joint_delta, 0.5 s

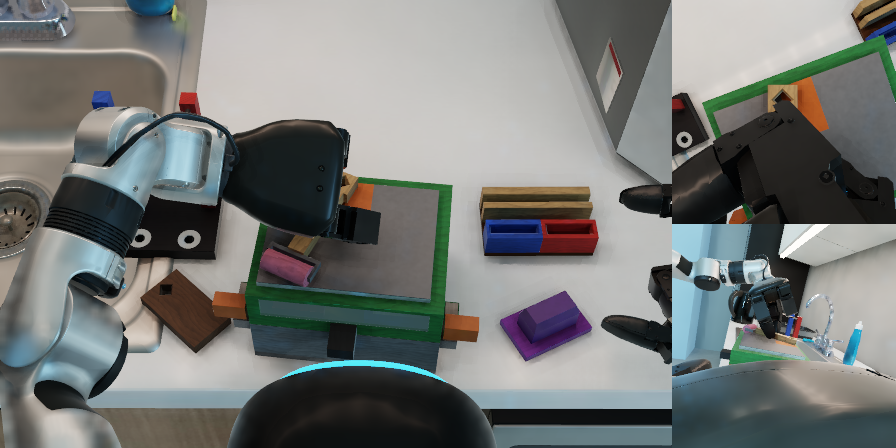R joints -8 -35 -23 -11 24 36 23, 318 -201 139, 21 97 15, 94 -24 23, 96, tips -43 24 119, -49 133 115, -61 44 48. L joints -77 36 -44 46 86 -71 46, 358 40 121, 23 -9 -97, -43 -90 -2, 34, tips 39 67 122, 42 107 118, 60 45 48. Camera -114 -2 757, 59 3 -81, 4 -100 -2

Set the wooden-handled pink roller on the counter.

L513502510486491505479466t498512497i496491498
